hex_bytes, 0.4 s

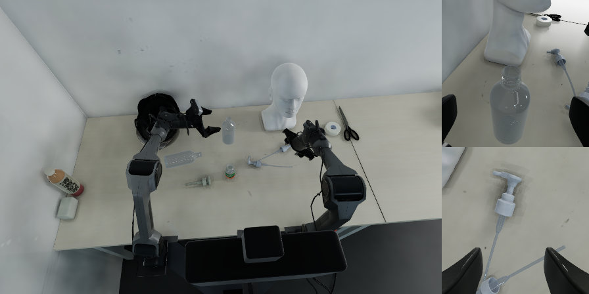R 294 918 550, -7 94 33, 65 29 -70, 53. L -55 848 652, 84 43 34, 38 0 -93, 98. Camera 1050, -2 85 52, 100 2 0

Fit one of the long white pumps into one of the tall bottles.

88172994071074D9AA7797D68038247EF82380C000
